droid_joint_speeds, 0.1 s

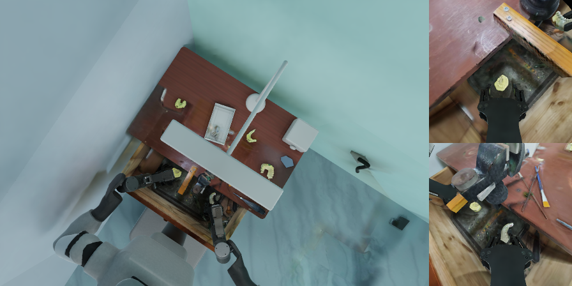R joints 29 62 -86 -128 59 17 -31, 277 -54 -37, 51 53 -68, 67 -74 -8, 21. L joints 35 23 -1 -124 16 41 -46, 273 176 -82, 41 -41 -82, -71 -70 -1, 63. Camera 450 41 1199, 5 3 -100, 54 -84 0

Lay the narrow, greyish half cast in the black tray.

[-0.33, -0.14, 0.19, 0.11, -0.20, 0.01, -0.09, 1.00, 0.00, 0.00, 0.00, 0.00, 0.00, 0.00, 0.00, 0.15]
